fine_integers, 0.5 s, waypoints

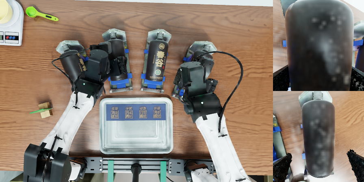R 395 -223 157, 46 -33 -83, -34 -92 18, 89. L 462 93 95, 56 -31 -77, 3 -92 40, 80. Camera 301 6 851, 4 0 -100, 3 -100 0
39498,-22316,15675,27396,-4127,7573,8923,46246,9343,9456,26305,2120,7996,8007

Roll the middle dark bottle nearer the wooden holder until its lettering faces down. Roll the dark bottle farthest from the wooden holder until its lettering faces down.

39509,-22295,15674,27398,-4119,7570,8940,45220,9885,9637,24284,2167,7365,8940
